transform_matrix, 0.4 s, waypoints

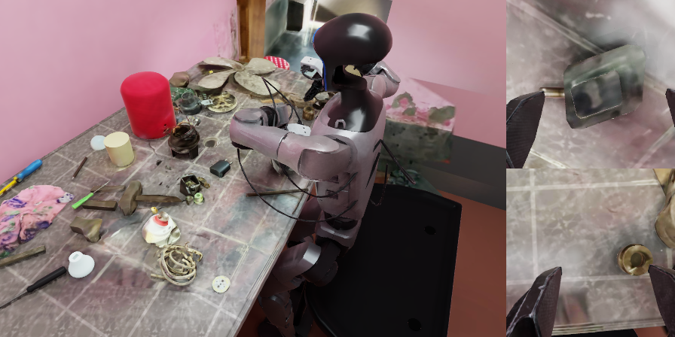R 189 -344 131, 50 0 -87, 0 -100 0, 60. L 173 -94 51, -12 -14 -98, -53 84 -5, 81. Camera -98 658 769, 32 -65 -69, -89 -45 0
right matrix: 0.866 0.003 0.499 0.189 0.002 -1.000 0.003 -0.344 0.499 -0.002 -0.866 0.131; gripper: 0.060
left matrix: -0.837 -0.533 -0.124 0.173 -0.517 0.845 -0.136 -0.094 0.178 -0.050 -0.983 0.051; gripper: 0.081

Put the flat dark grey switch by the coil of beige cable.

right matrix: 0.866 0.004 0.501 0.189 0.002 -1.000 0.003 -0.344 0.501 -0.002 -0.866 0.132; gripper: 0.061
left matrix: -0.838 -0.532 -0.125 0.172 -0.517 0.846 -0.131 -0.094 0.176 -0.045 -0.983 0.028; gripper: 0.082
